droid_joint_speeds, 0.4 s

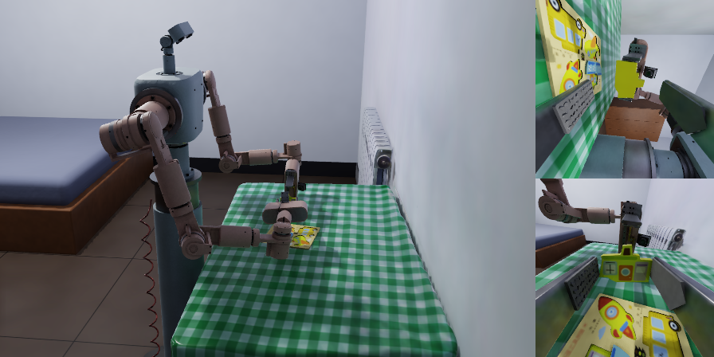R joints -73 87 72 -67 91 75 -102, 400 47 111, -2 99 -14, 99 4 11, 63. L joints -102 -95 87 -83 -80 94 -5, 402 106 110, -1 -100 -8, 1 -8 100, 82. Camera 518 -1776 869, -10 93 -34, 99 10 0

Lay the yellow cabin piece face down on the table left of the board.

[-0.01, 0.04, 0.04, 0.11, 0.08, 0.03, -0.02, 0.29, -0.01, -0.01, -0.02, 0.09, -0.07, 0.00, 0.12, 0.00]
